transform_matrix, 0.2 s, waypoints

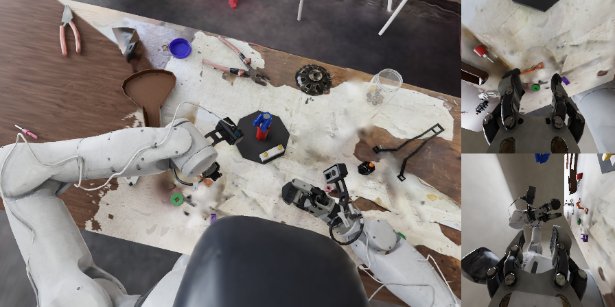R 342 -89 160, 33 93 18, -13 24 -96, 53. L 358 132 116, 15 -7 -99, -60 -80 -3, 57. Camera 159 27 868, 31 7 -95, 22 -98 0
right matrix: 0.934 -0.134 0.330 0.342 -0.294 0.235 0.926 -0.089 -0.202 -0.963 0.180 0.160; gripper: 0.053
left matrix: 0.788 -0.596 0.153 0.358 -0.593 -0.802 -0.073 0.132 0.166 -0.033 -0.986 0.116; gripper: 0.057

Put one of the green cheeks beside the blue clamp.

right matrix: 0.943 -0.045 0.329 0.316 -0.308 0.254 0.917 -0.088 -0.124 -0.966 0.226 0.150; gripper: 0.054
left matrix: 0.780 -0.620 0.083 0.341 -0.621 -0.784 -0.018 0.152 0.076 -0.038 -0.996 0.107
